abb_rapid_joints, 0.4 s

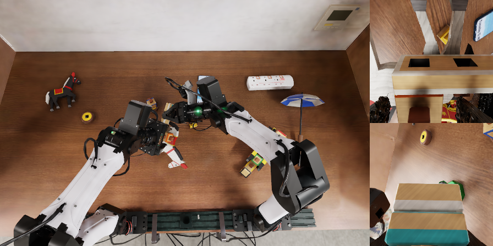R joints 28 101 67 -11 -46 35, 337 70 167, 11 87 -49, 29 -49 -82, 31. L joints -23 74 53 -39 20 -90, 268 79 152, 30 -49 -82, 81 -33 49, 57. Camera 14 29 860, 39 -2 -92, -2 -100 1
T_ROB_R: MoveAbsJ [28.1,100.7,67.2,-10.6,-45.5,34.9], vmax, fine, tool0;
T_ROB_R: g_MoveTo 31.1;
T_ROB_L: MoveAbsJ [-22.5,73.6,52.8,-39.2,19.7,-90.4], vmax, fine, tool0;
T_ROB_L: g_MoveTo 56.9;

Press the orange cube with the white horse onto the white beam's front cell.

T_ROB_R: MoveAbsJ [28.0,100.8,67.4,-11.2,-46.4,34.9], vmax, fine, tool0;
T_ROB_R: g_MoveTo 0.0;
T_ROB_L: MoveAbsJ [-20.3,69.2,53.0,-42.7,22.7,-89.5], vmax, fine, tool0;
T_ROB_L: g_MoveTo 61.9;
